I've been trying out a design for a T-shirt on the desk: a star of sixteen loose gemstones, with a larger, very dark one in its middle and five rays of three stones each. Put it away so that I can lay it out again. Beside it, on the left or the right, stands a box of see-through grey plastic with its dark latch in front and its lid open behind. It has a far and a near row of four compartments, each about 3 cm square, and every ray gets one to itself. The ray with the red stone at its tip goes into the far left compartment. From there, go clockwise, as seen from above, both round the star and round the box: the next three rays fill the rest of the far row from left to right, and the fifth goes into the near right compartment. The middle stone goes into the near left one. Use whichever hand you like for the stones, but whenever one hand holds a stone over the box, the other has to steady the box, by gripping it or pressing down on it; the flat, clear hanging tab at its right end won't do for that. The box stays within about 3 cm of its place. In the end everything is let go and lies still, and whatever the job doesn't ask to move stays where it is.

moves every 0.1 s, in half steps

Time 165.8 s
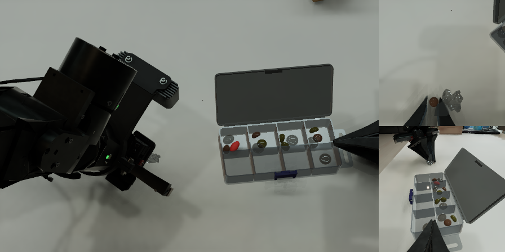C560 R542665341402520508508501600000 L482670340528588538579501439011

R506526492496498487500 L500506497497502500495
R505526493496498487500 L502506496
R505526493498498486500 L502504496
R506526492498498486500 L499504496
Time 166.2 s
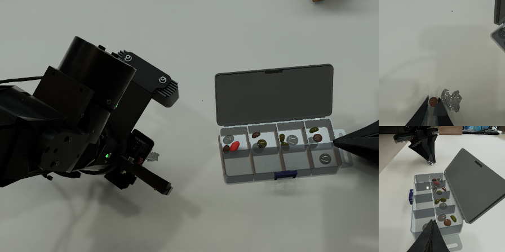C560 R542665341402519508508500600000 L482670340528588538579501439010

R506526492496496487500 L502490496
R506526492495496486500 L503476495
R506526492496498487500 L526446496503506497500
R505526493496498487500 L551416500510512493500
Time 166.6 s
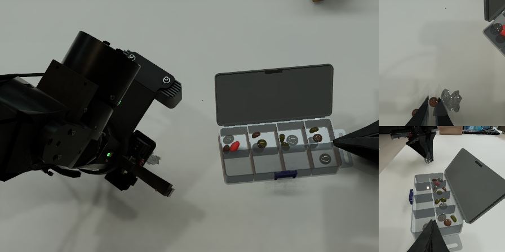C560 R542665341402519508508500600000 L484666339528589535578500437010

R505526493496498487500 L606416504518524484500
R506526492495498486500 L642438499522534480500
R506526492495498486500 L663468493524540476500
R506526492498498486500 L667480498524540473500
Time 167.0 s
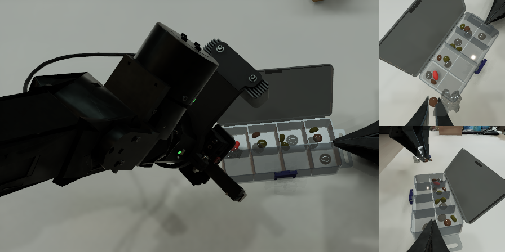C560 R542665341402519508508500600000 L509659337546582536562499421010

R505526493498496486500 L651486504521534473500
R505526493495496486500 L637488506518532473500
R506526492495498486500 L605498506515524478500
R506526492496498487500 L580506506514518482500
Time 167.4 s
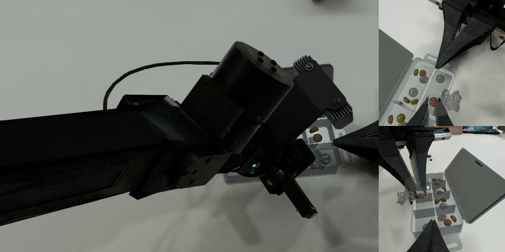C560 R542665341402520508508500600000 L530663336561573531546499411010

R506526492496498487500 L549508507509510486500
R505526493496498487500 L531504507509506489500
R505526493496498487500 L517496507505502493500
R506526492496498487500 L510492505
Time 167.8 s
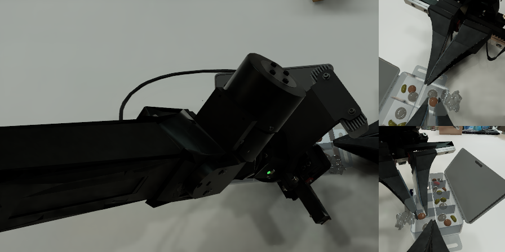C560 R542665341402519508508500600000 L535665337566569530543499410010

R506526492496498487500 L505490503
R506526492496498487500 L505490503
R505526493496498487500 L505490503
R505526493496498487500 L504490502
R506526492495496486500 L504490502
R506526492495496486500 L503492503
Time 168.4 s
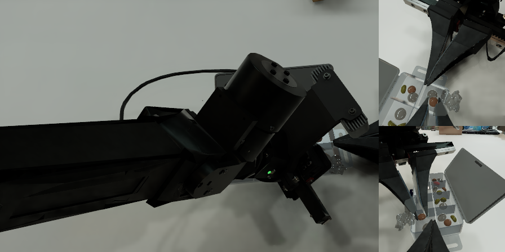C560 R542665341402520508508501600000 L535665337566569530543499410010

R506526492496498487500 L503492503
R506526492496498487500 L503492503
R505526493498498486500 L503492503
R505526493498498486500 L501494501
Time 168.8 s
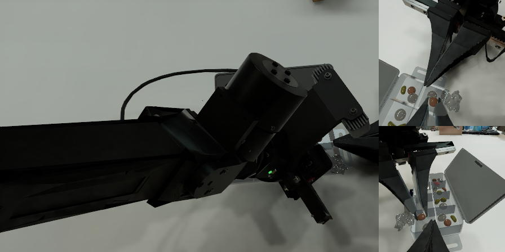C560 R542665341402519508508500600000 L535665337566569531543499410010

R506526492498498486500 L501496501
R506526492495496486500 L501496501
R506526492495496486500 L501496501
R505526493496498487500
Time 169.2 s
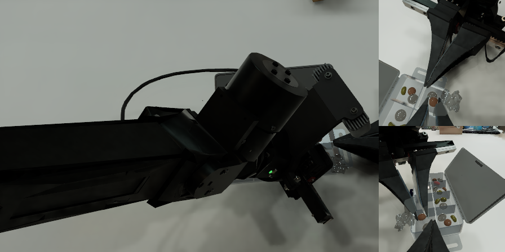C560 R542665341402520508508501600000 L535665337566569531543500410010

R505526493496498487500
R506526492496498487500
R506526492496498487500
R505526493498498486500
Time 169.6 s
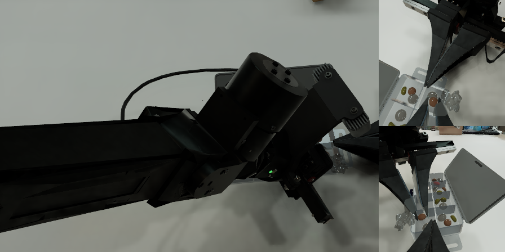C560 R542665341402519508508500600000 L535665337566569531543500410010

R505526493498498486500 L500498500501500499505
R506526492495496486500 L500498500501500499505
R506526492495496486500 L494488500500498500500
R506526492496498487500 L487480498
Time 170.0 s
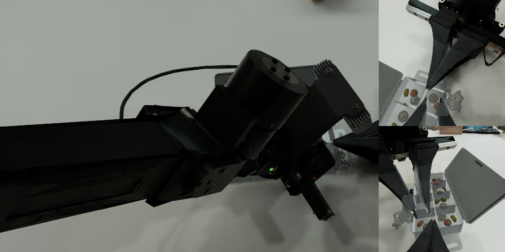C560 R542665341402520508508501600000 L536663337567567532543500410014

R506526492496498487500 L453472499495490510500
R505526493496498487500 L421470499492482512500
R505526493498498486500 L373482499488470519507
R506526492496498487500 L344496500483462523507
